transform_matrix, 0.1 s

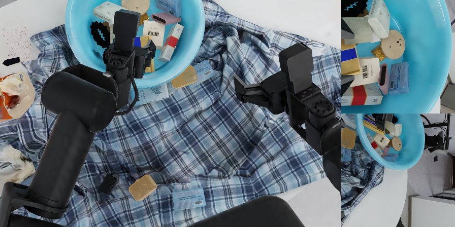R 357 -219 227, 80 14 -59, 15 -99 -3, 107. L 526 -10 97, 58 -35 -74, -51 -86 0, 55. Camera 153 36 1093, 19 -7 -98, -33 -94 0
right matrix: 0.585 0.150 0.797 0.357 0.066 -0.988 0.137 -0.219 0.808 -0.027 -0.588 0.227; gripper: 0.107
left matrix: 0.635 -0.508 0.583 0.526 -0.372 -0.862 -0.346 -0.010 0.677 0.003 -0.736 0.097; gripper: 0.055

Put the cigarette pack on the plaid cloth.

left matrix: 0.639 -0.479 0.601 0.515 -0.335 -0.877 -0.343 -0.005 0.692 0.018 -0.722 0.127; gripper: 0.067
